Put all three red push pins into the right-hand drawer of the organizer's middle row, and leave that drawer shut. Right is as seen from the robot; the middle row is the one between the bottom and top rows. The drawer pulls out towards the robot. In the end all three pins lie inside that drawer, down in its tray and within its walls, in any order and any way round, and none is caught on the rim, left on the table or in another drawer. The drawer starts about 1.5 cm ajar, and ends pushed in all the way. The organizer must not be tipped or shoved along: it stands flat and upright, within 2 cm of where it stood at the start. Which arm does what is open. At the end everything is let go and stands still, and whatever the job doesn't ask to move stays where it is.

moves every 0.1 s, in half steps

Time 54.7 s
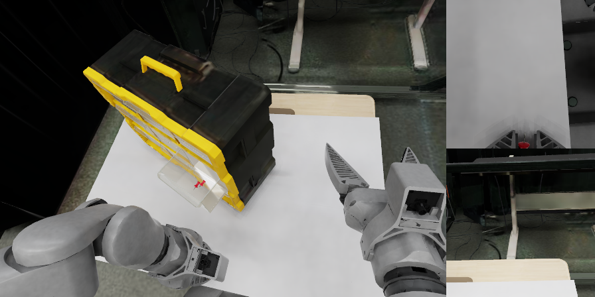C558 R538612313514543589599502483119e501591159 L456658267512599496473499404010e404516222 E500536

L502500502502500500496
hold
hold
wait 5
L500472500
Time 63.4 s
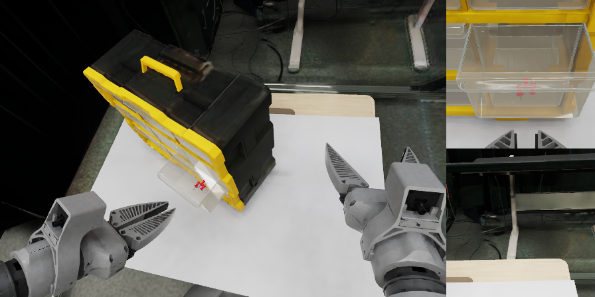C558 R538612313514543589599502483119e501591159 L443617291543573553577500436014e347510204 E500536

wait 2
L511502514
L521502527
L538500542
L547502551
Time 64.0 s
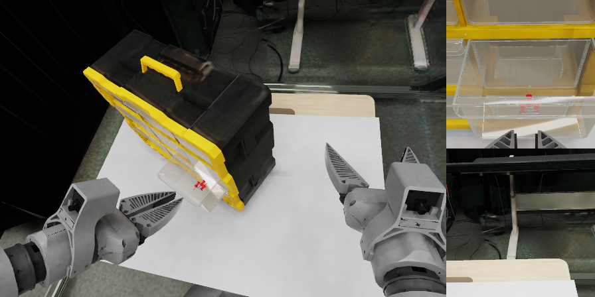C558 R538612313514543589599502483119e501591159 L448618297543573554577501437014e352510208 E500536

L534502531
L529504526
L532502531
L532500531
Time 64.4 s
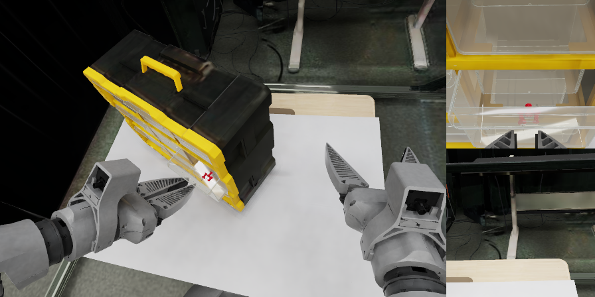C558 R538612313514543589599502483119e501591159 L454618304543572554577501436014e360511213 E500536

L521500519
L519502515e514510508
L517502515e514512508
L512508510
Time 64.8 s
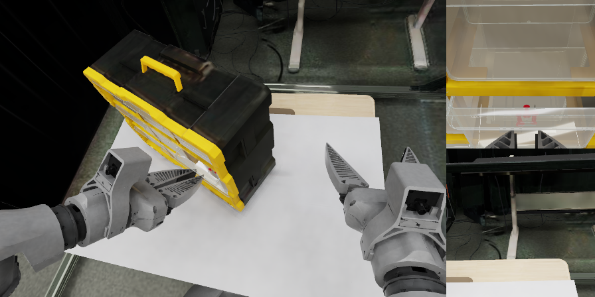C558 R538612313514543589599502483119e501591159 L457618308544572554577501437014e363512215 E500536

L510506509
L510500509
L510500509
L510500509
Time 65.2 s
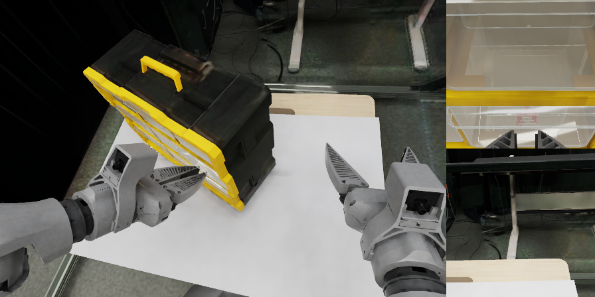C558 R538612313514543589599502483119e501591159 L459618310543572554577501436014e366512216 E500536

L512500510
L509500507
L504500501
hold
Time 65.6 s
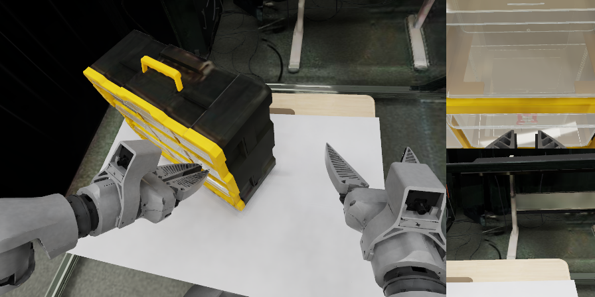C558 R538612313514543589599502483119e501591159 L460619311543573554577501436014e367513216 E500536

hold
hold
L489496484500500498512
L476492468500500498512
L460486456503500495540
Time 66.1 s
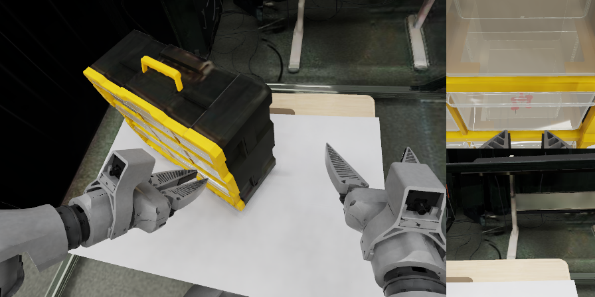C558 R538612313514543589599502483119e501591159 L457618306545572553577500436033e363513214 E500536

L456480457509500494540
L457480461509498494528
L472484478505498495511
L477488484505498495540
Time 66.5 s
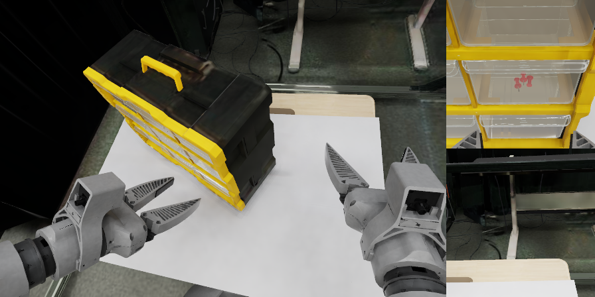C558 R538612313514543589599502483119e501591159 L451616299547568556577500436077e351513207 E500536

L479488481507500495540
L478492479505500495533
L481494483504500497517
L485494484504500497508
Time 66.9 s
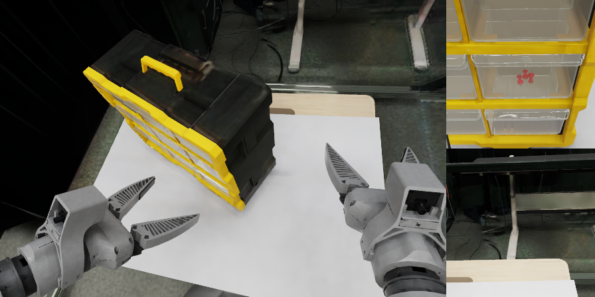C558 R538612313514543589599502483119e501591159 L447614295549565559577500436118e346514202 E500536

L490494488
L490496490502500498500
L490496490
L490496490504500497500
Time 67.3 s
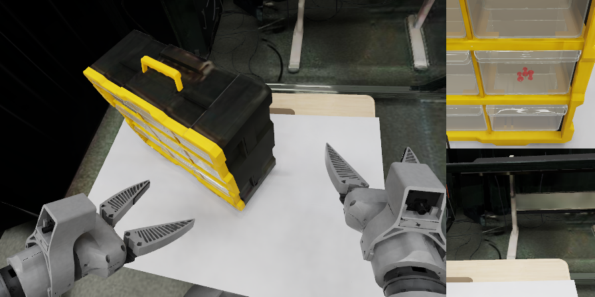C558 R538612313514543589599502483119e501591159 L445613293550563560577500436119e343514200 E500536

L492496491
L495500493
hold
hold
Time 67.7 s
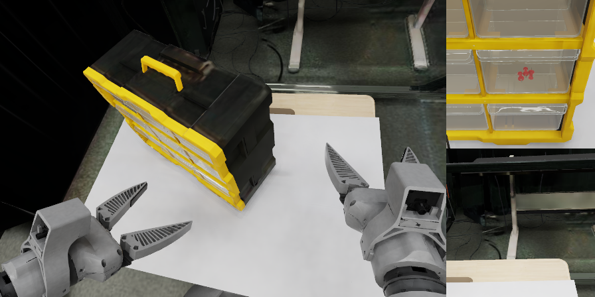C558 R538612313514543589599502483119e501591159 L444613292550562560577500436119e342514198 E500536

hold
hold
hold
hold
